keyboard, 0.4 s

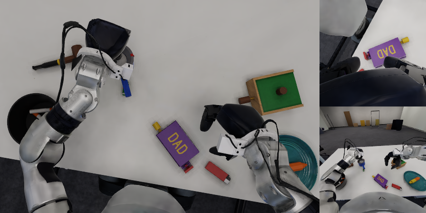R 109 571 -11, -51 76 -40, -31 28 91, 38, tips -20 57 120, -21 109 120, -53 46 56. L -106 622 192, -5 100 -2, 50 4 87, 23, tips 7 69 123, 13 108 122, 51 52 62. Camera 751, 0 99 10, 100 0 0

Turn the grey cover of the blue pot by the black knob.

R> z7 L> d3 s9 e16 x23
